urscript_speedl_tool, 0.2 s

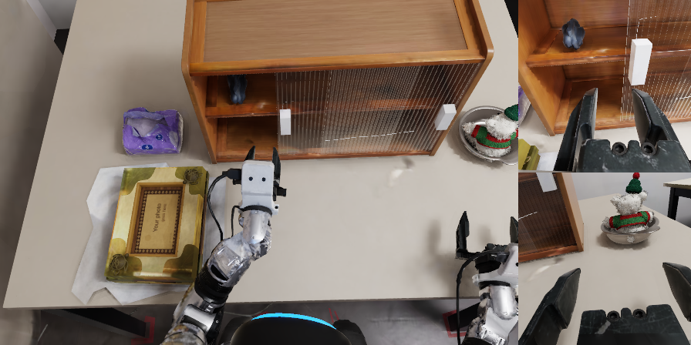R 375 799 291, 15 5 99, 99 2 -15, 81. L -33 696 391, 10 10 99, 99 4 -10, 32. Camera 860, -5 89 45, 100 6 0

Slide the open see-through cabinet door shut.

speedl(in_tool([0.000, 0.000, 0.000, 0.00, 0.00, 0.00]), a=5) # right
rq_move(0) # right
speedl(in_tool([-0.005, 0.060, 0.053, -0.11, 0.00, 0.08]), a=5) # left
rq_move(151) # left
